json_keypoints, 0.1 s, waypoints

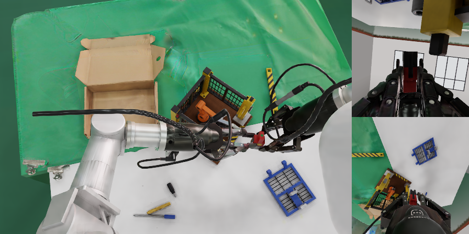R 314 -74 213, -4 51 -86, -98 13 13, 38. L 319 -41 220, -12 -96 -24, 99 -10 -11, 23. Camera 148 184 988, 33 -5 -94, -15 -99 0
{"right": {"points": [319.1, -135.5, 316.1, 342.3, -78.3, 209.3, 285.4, -70.7, 216.7]}, "left": {"points": [334.0, 74.3, 249.4, 340.7, -43.2, 217.7, 297.9, -39.0, 222.6]}}

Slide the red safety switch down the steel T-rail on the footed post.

{"right": {"points": [317.6, -130.5, 308.6, 341.5, -73.8, 201.5, 283.4, -66.7, 208.5]}, "left": {"points": [333.8, 75.0, 248.8, 329.1, -41.5, 218.6, 309.3, -39.5, 220.9]}}
